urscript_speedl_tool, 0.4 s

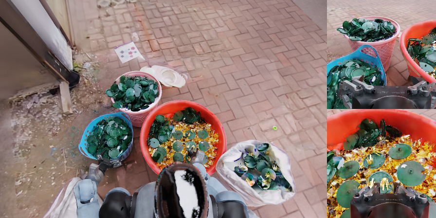R 232 1239 359, 12 75 65, 96 9 -27, 26. L -278 1133 301, 24 60 77, 96 -1 -29, 104. Camera 1694, 2 88 47, 100 -2 0

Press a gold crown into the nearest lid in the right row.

speedl(in_tool([0.000, -0.003, 0.018, 0.00, 0.00, 0.00]), a=5) # right
rq_move(193) # right
speedl(in_tool([0.000, 0.000, 0.000, 0.00, 0.00, 0.00]), a=5) # left
rq_move(0) # left
